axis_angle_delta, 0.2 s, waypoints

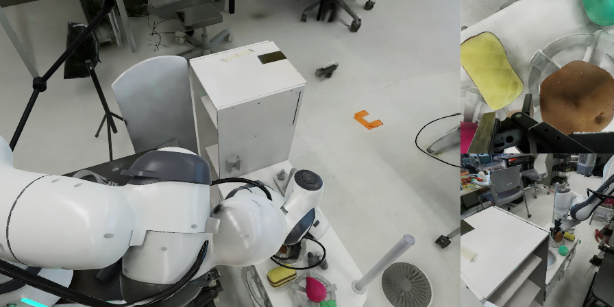R 622 -23 54, -3 -1 -100, 32 95 -2, 89. Camera 312 -354 1029, 21 58 -78, 94 -34 0

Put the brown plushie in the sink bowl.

position: 0.3 0.2 -0.6; rotation: 0.23 -0.66 0.71 2.1; gripper: 4.9
